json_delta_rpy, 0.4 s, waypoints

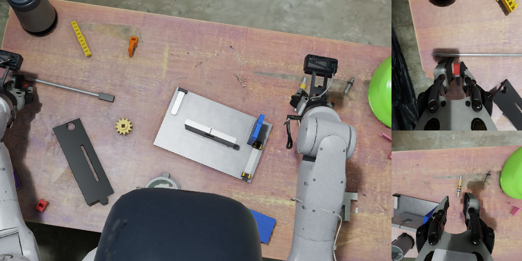R 486 -245 156, 57 2 -82, -2 -100 -4, 34. L 426 477 43, 55 -2 -83, -8 -100 -3, 13. Camera 181 -15 1303, 15 2 -99, 15 -99 0

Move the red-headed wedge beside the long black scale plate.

{"right": {"position": {"x": 10.5, "y": -1.9, "z": -47.1}, "rotation": {"roll": -0.5, "pitch": 9.3, "yaw": -3.4}, "grip": 0.27}, "left": {"position": {"x": -35.5, "y": -20.1, "z": -9.7}, "rotation": {"roll": -1.6, "pitch": -1.0, "yaw": -2.4}, "grip": 0.00}}
